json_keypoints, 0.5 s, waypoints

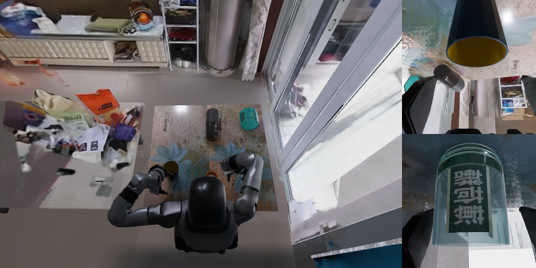R 253 -219 57, 0 -61 -79, 100 1 0, 81. L 222 185 161, 59 -21 -78, 34 94 0, 81. Camera -183 18 1182, 51 1 -86, 2 -100 0
{"right": {"points": [252.4, -145.6, 152.3, 202.2, -218.8, 57.1, 302.9, -218.3, 56.9]}, "left": {"points": [151.3, 210.6, 254.1, 239.3, 232.5, 160.7, 204.6, 137.6, 160.4]}}

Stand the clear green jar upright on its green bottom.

{"right": {"points": [250.5, -127.0, 229.2, 197.5, -198.5, 134.1, 298.9, -198.8, 131.9]}, "left": {"points": [150.7, 210.7, 252.9, 239.6, 232.1, 160.2, 204.4, 137.0, 159.9]}}
